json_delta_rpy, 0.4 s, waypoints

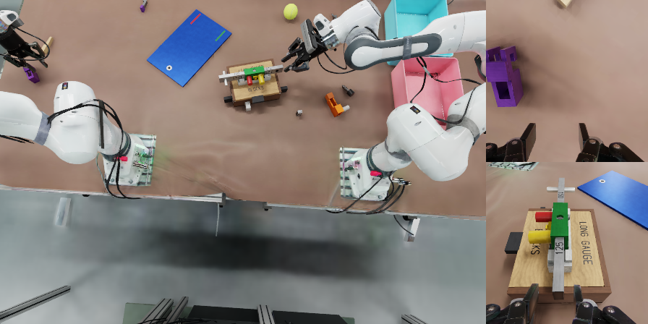R 380 -138 139, -15 69 -71, 97 23 1, 41. L 341 941 81, -24 -12 -96, 50 -87 -1, 50. Camera -246 9 1035, 22 1 -98, 6 -100 0

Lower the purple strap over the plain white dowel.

{"right": {"grip": 0.47}, "left": {"position": {"x": 12.4, "y": 92.9, "z": -7.3}, "rotation": {"roll": -0.2, "pitch": -0.1, "yaw": 0.9}}}
